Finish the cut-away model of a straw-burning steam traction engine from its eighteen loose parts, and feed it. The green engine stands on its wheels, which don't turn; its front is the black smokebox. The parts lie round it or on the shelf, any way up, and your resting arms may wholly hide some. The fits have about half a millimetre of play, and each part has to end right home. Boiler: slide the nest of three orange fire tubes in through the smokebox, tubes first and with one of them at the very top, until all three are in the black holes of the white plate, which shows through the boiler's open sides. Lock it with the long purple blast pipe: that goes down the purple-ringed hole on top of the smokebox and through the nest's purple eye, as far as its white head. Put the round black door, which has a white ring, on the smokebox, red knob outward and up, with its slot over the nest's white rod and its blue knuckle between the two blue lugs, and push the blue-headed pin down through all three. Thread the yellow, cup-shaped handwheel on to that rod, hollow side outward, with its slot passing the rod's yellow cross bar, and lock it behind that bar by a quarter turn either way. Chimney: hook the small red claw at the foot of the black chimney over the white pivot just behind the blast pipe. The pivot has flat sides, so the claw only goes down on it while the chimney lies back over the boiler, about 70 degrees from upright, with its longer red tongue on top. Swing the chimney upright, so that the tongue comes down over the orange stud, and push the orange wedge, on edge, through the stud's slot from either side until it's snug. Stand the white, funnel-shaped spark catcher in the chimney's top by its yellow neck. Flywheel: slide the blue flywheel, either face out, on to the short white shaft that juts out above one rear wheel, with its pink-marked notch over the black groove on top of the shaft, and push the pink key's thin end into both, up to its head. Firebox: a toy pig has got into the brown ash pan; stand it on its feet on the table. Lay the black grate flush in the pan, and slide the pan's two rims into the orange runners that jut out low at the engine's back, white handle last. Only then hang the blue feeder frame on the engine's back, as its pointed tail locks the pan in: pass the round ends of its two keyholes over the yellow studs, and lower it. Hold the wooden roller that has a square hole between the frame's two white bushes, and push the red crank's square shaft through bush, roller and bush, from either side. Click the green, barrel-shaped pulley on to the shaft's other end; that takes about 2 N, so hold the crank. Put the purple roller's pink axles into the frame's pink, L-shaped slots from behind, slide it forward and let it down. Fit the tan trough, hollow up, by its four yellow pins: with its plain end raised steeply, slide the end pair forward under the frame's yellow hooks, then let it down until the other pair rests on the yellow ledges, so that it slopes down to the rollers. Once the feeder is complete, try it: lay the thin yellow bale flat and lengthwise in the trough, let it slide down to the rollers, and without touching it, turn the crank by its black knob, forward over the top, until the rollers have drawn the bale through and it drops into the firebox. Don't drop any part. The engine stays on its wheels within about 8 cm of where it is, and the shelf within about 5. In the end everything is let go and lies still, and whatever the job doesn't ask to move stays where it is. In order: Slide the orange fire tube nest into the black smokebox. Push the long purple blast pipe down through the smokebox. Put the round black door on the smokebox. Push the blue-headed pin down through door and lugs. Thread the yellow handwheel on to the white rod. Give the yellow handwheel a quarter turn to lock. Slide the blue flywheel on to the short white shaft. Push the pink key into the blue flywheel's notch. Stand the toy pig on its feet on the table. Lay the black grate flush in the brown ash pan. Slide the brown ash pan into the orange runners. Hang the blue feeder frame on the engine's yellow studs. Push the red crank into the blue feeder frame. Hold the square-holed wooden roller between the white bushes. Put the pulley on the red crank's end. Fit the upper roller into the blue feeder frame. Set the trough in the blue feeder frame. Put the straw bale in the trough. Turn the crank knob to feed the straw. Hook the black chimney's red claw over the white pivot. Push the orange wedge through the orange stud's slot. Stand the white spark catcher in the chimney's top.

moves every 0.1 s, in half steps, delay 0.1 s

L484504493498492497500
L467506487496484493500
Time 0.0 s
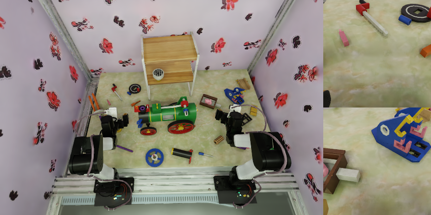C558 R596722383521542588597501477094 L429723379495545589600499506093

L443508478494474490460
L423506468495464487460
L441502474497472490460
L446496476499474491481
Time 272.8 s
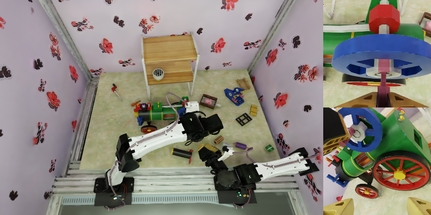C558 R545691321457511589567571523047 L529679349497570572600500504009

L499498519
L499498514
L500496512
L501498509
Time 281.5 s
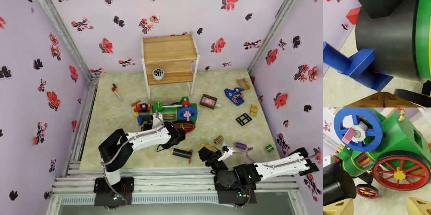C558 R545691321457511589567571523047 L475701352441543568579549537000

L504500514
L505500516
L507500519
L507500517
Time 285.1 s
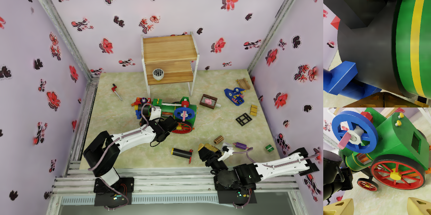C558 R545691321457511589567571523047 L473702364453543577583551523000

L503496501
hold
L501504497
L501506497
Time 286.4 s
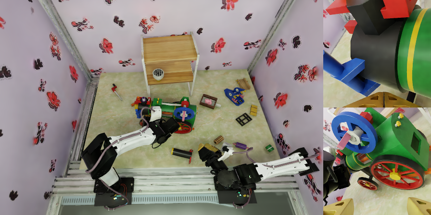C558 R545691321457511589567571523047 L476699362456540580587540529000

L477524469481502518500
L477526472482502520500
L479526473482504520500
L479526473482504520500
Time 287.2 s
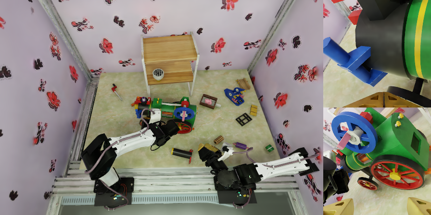C558 R545691321457511589567571523047 L474700359454540579585546526000

L496508493493500504500
L500506496
hold
L503502501
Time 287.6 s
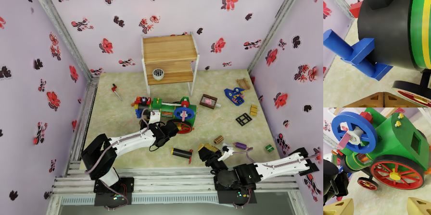C558 R545691321457511589567571523047 L473701358453542578583550524000

L504500502
L504500502
L504500502
L504500502
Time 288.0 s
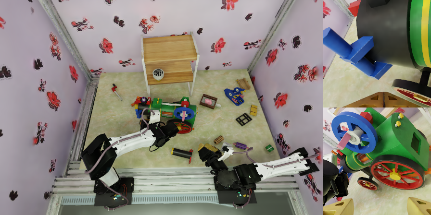C558 R545691321457511589567571523047 L473702358453542577584549524000

L504500502
L504500502
L504500502
L504500502
L504500502
L502498503
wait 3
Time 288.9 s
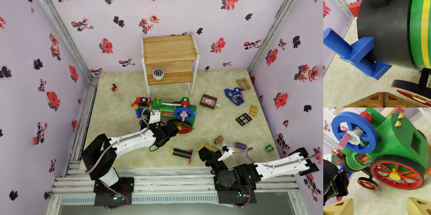C558 R545691321457511589567571523047 L473701358453542578584548525000

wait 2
R487506498498488492500
R476512495494474482500
R480510505493470481500
R488506514492472479500
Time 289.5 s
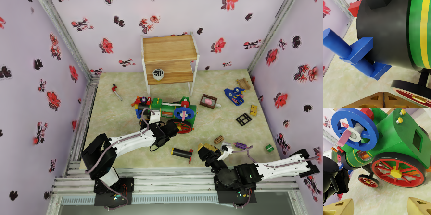C558 R544692322453515587567570525047 L473701358453542577584548525000

R492500518495472480500
R489498516495470480500
R487498513495468480484
R483498510496466481484
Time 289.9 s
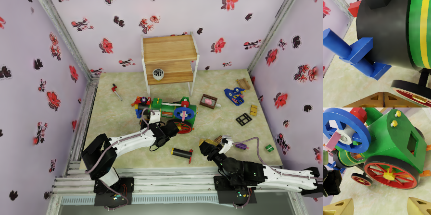C558 R547692328451522585571566524041 L473701358453542577584549524000

R482496508497464483490
R481492507499464487500
R478488506499464487500
R476486507502462487500
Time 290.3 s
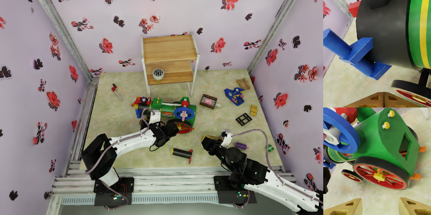C558 R549694333449529581575561526031 L473701358453542577584549524000

R479488512501462486500
R481488518502462483500
R484486524502462483500
R487486529502462480500
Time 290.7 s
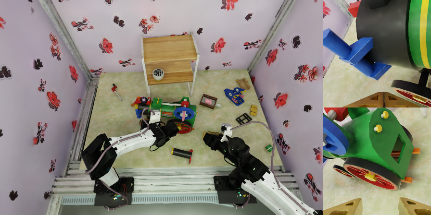C558 R552695339447538576579555528031 L473701358453542577584549524000

R493488535502464480500
R495488538503464477500
R496490540503464477500
R498492540501466478500
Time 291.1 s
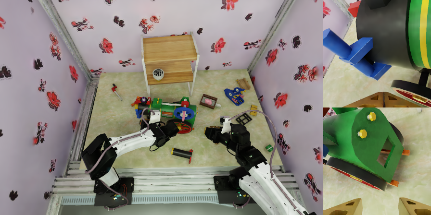C558 R555697347447550569583547530031 L473701358453542577584549524000

R499492542501466478500
R501494541501466478500
R504496542501466478500
R505500541498468478500
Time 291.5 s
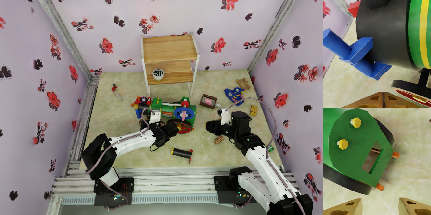C558 R557700355448561560585538535031 L473701358453542577584549524000

R505500541498468478500
R505500541497468479500
R508506542495470480500
R512510540492472479500
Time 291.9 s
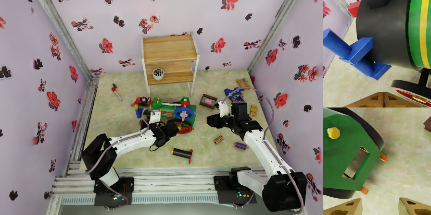C558 R560701362450570551586529543031 L473701358453542577584549524000

R512510540492472479500
R512512540492472479500
R514514540492472479500
R519518540490474478500
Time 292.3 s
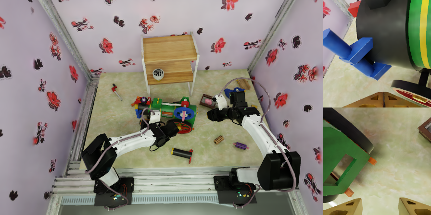C558 R562702370453577542583523551031 L473701358453542577584549524000

R522520541489476477500
R523522540488476475500
R524524537488476475500
R526526536487476473500
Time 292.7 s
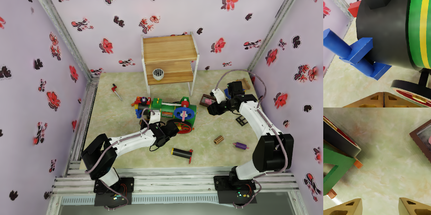C558 R564703378458584534580516558031 L473701358453542577584549524000

R527528535485476474500
R527528535483476475500
R526530533482476473500
R524534530480476474500
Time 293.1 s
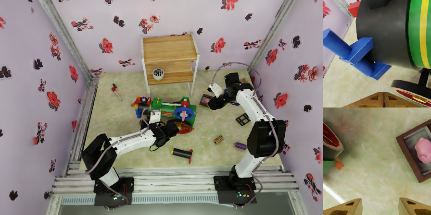C558 R567705387466590527575509565031 L473701358453542577584549524000

R525536527480476474500
R524536525478476474500
R523538524478476474500
R522538522476476475500
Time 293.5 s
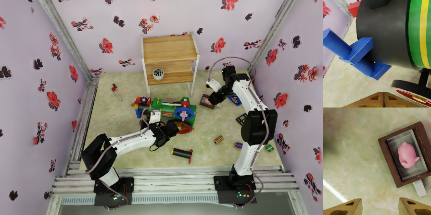C558 R571707395476595520570503572031 L473701358453542577584549524000

R523542519476476475500
R521542516474476476500
R514538501477480481500
R507536496480484486500
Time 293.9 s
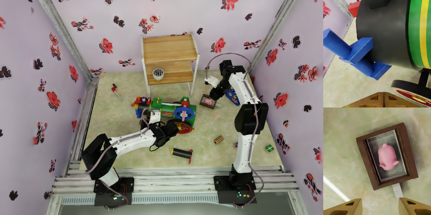C558 R575710403486598514564498577031 L473701358453542577584549524000

R501534495483486491500
R498532504487488494500
R496534505488490495500
R496536500488490495500
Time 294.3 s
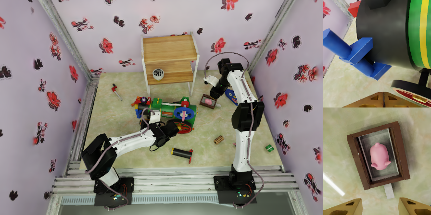C558 R576711405489599512562497579031 L473701358453542577584549524000

R494534501489490497500
R492532502489490497500
R493532504489490497500
R494532497487492498500
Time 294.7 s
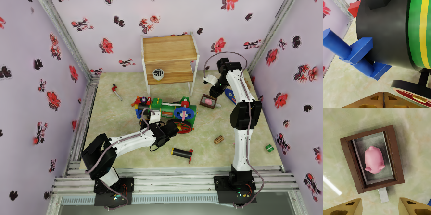C558 R576711408490599513560495580031 L473701358453542577584549524000

R494532490487492498500
R494532485487494498500
R494530485488494500500
R494530485488494500500
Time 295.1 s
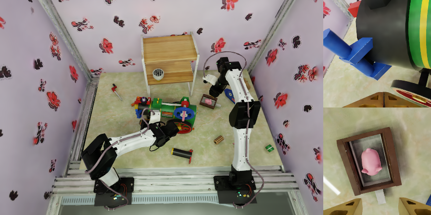C558 R576712408491599513560495580031 L473701358453542577584549524000

R492530486488494500500
R492530486488494500500
R495526487489496502500
R497518490491498501500
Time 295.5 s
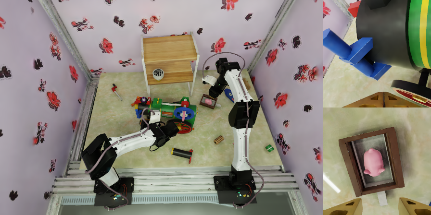C558 R575715408491599510558497582031 L473701358453542577584549524000

R500508493
R500502496
hold
R499494503
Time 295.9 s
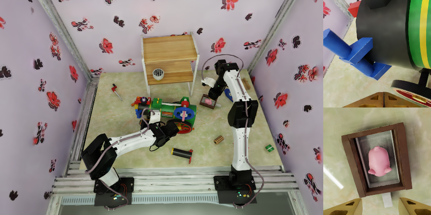C558 R575716406491599506557500582031 L473701358453542577584549524000

R499494503
R498494504
R498494504
R498494504
R499494503
R498494504
R499494503
R499494503
R499496503
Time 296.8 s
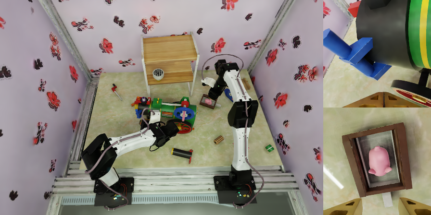C558 R575716406491599506557500582031 L473701358453542577584549524000

hold
hold
hold
hold
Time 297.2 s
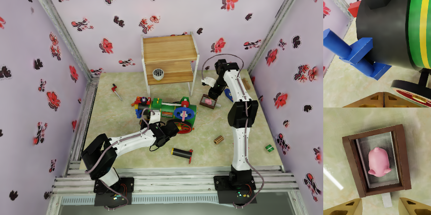C558 R575716407490599507557500582031 L473701358453542577584549524000

hold
R498506501501498502500
R498512504
R496514505503496501500
R496520505503494501500
R496526505502492499500
R497520506503492501500
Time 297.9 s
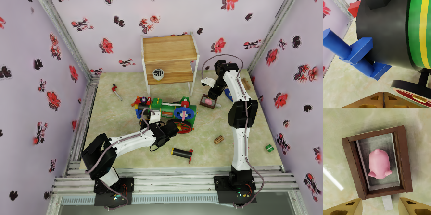C558 R574718406490599506556501583031 L473701358453542577584549524000

R497520506504492500500
R496524505503490501500
R496524505502492499500
R495518508504490500500
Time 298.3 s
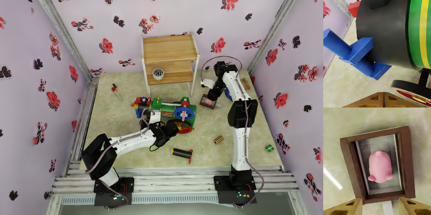C558 R574720407490599506554501584031 L473701358453542577584549524000

R495522508503490501500
R495524503503490501500
R495526503502490499500
R495530503500490500500
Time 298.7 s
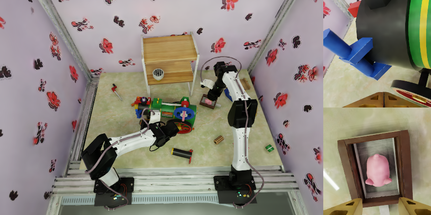C558 R574722407489599506552500586031 L473701358453542577584549524000

R494524506503492501500
R494528506502492499500
R492534502500490500500
R492532502500490500500
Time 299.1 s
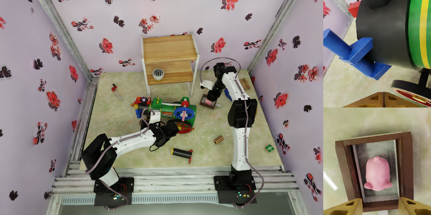C558 R574723408489599507550499587031 L473701358453542577584549524000

R492536502500490500500
R491538501499490498500
R491538501497490499500
R493534500497492499500
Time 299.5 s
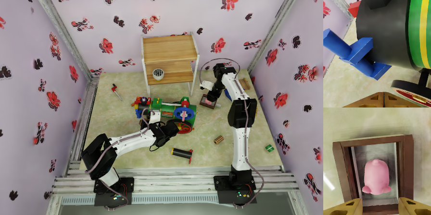C558 R574725408489599508547499588031 L473701358453542577584549524000

R495532499497494499500
R496528500
R495526499
R495530499
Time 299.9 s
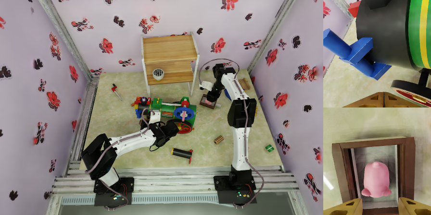C558 R573725409489599507546499589031 L473701358453542577584549524000

R495534499
R495532499
R495530499
R495528499
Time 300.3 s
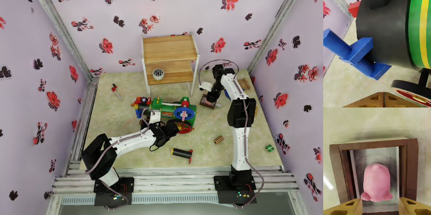C558 R573727409489599507546499589031 L473701358453542577584549524000

R495530499
R495530499
R495530499
R495530499
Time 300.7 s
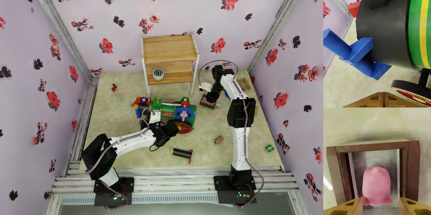C558 R573729409489599507546499589031 L473701358453542577584549524000

R495530496
R496530498
R496530498
R495528499
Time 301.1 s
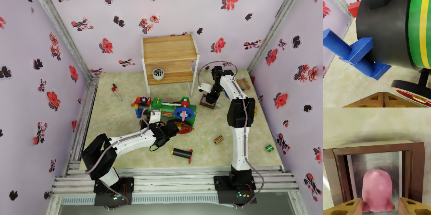C558 R573730409489599507545499589031 L473701358453542577584549524000

R495528499
R495526496
R496524498
R497522495
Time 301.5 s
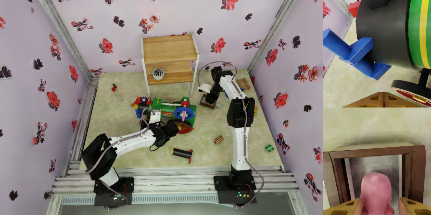C558 R573731409489599507545499589031 L473701358453542577584549524000

R498520497
R497520495
R496518498
R496516498
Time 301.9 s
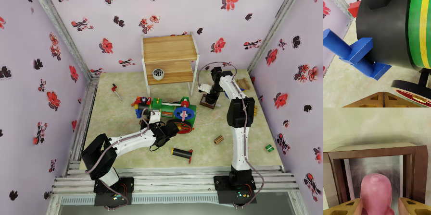C558 R573732409489599507545499589031 L473701358453542577584549524000

R497512499
R499506498
R502504499
R501504497
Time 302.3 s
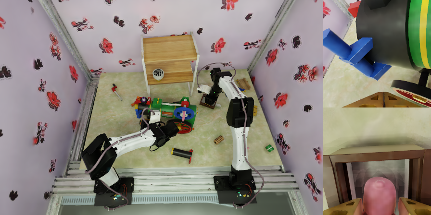C558 R572733409489599506545500590031 L473701358453542578584549524000

R500500500
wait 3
R499500503502500499495
R499500503502500499495
R499498503502500499495
R501496502500500500495
R501496502500500500495
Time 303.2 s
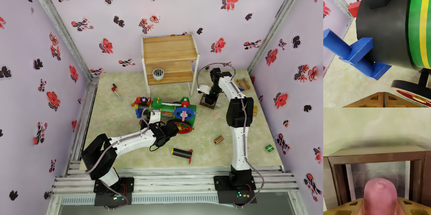C558 R572734409489599506545500590024 L473701358453542578584549524000

R501494502503500501495
R499492503503500501495
R501492502503500501495
R501492502502500499495
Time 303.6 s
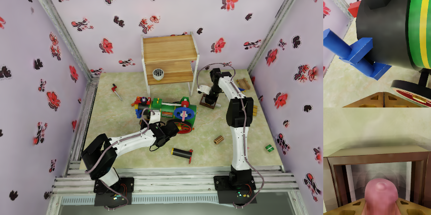C558 R572734408489599505544500590021 L473701358453542578584549524000

R501494502503500501495
R501494502503500501508
R501494502
R500492500
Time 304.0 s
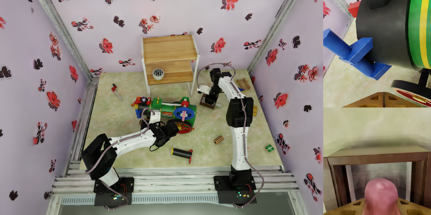C558 R572734408489599505544500590021 L473701358453542578584549524000

R500492500
R500492500
R500494500
R500494500
R500494500
R500494500
R500494500
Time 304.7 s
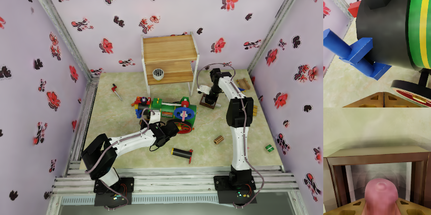C558 R572734409489599506544500590021 L473701358453542578584549524000

R500494500
R500494500
R500494500
R500494500
R501494502
R501494502
R501494502
R498494501
R498496501
R498496501
R501496502
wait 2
R499494498
R499488498497500499500
R499484498
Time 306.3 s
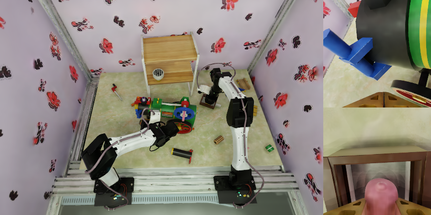C558 R572734409489599507544499590021 L473701358453542578584549524000

R501480497
R501484495
R501488490
R502490492
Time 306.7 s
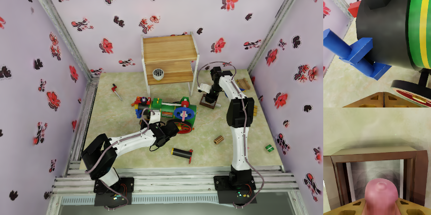C558 R572731409489599507544499590021 L473701358453542578584549524000

R501492495
R501494495
R501496495
R501498495
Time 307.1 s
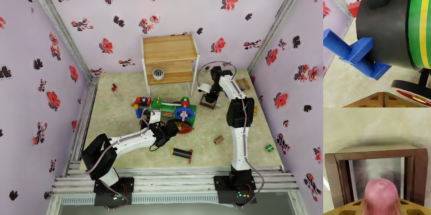C558 R572730409489599507544499590021 L473701358453542578584549524000

hold
R501504495
R501506497
R500506500
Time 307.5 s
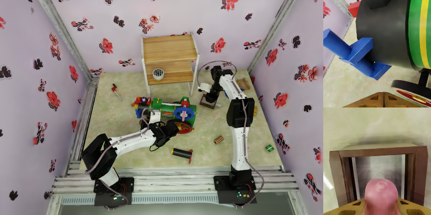C558 R572729408489599506544500590021 L473701358453542578584549524000

R500508500
R500510500
R501510497
R501510497
R500510500
R500510500
R499510498
R500510500
R502510499
R500510500
R500508500
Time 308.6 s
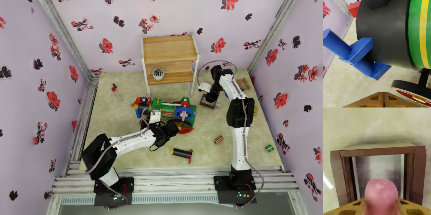C558 R572729409489599506544500590021 L473701358453542578584549524000

R500506500
hold
hold
hold
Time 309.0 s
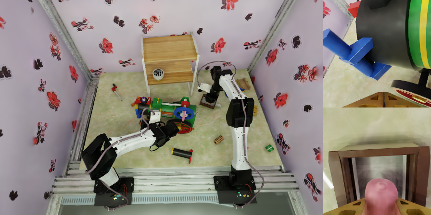C558 R572730408489599505544500590021 L473701358453542578584549524000

R505478497
R509458492
R534436482507498500500
R553422471516498500500
R568432450516498500500
R577436450522498501500
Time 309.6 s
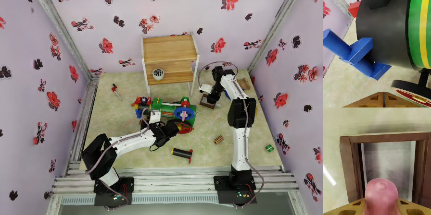C558 R577727402489599502544503590021 L473701358453542578584549524000

R570450461523498500500
R561482462521496499500
R553502460516496500500
R550510459514496501500
